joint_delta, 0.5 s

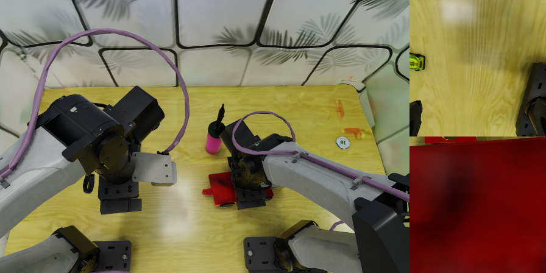R joints 30 80 32 -41 0 112, 161 -139 22, 0 0 -100, -99 -13 0, 79. L joints -38 70 60 -81 0 47, 141 119 171, 0 0 -100, -100 -8 0, 89. Camera 6 -2 700, 40 -6 -91, -3 -100 5

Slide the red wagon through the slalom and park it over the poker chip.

R432493486511516147495 L500500500500500500501
